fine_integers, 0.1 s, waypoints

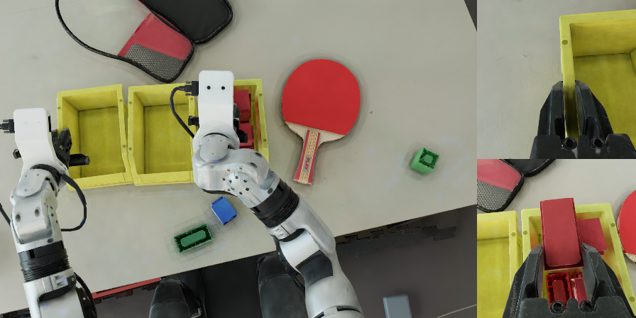R 428 -84 121, 74 -21 -64, -27 -96 1, 32. L 468 200 72, 79 -11 -60, -14 -99 0, 11. Camera 145 -45 838, 26 -6 -96, -23 -97 0
42836,-8404,12111,27099,-3625,12735,3250,46771,19980,7151,27442,-1844,13788,1120

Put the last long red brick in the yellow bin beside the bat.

42994,-8099,11128,27263,-3158,12819,0,46774,19901,7175,27489,-1852,13737,0
